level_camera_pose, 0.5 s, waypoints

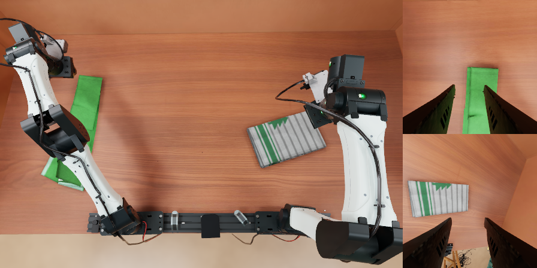R 333 651 287, 28 90 33, 88 -38 29, 58. L -488 775 501, -6 92 39, 100 5 3, 44. Camera 890, -1 95 32, 100 1 0
R583663322528590533588462529058 L378694375494592539600505503044

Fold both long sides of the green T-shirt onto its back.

R583663322528590534588462529059 L379712376494592540600506501043
